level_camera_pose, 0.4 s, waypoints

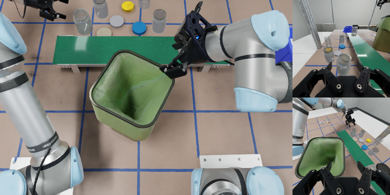R 80 582 366, -55 79 28, 45 0 89, 88. L -332 791 744, 89 45 1, 2 0 -100, 87. Camera 926, 2 93 38, 100 -3 0
R520645342445579528545500589088 L417698436589545501502500400087

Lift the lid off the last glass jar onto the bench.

L457694434588545486485500401088
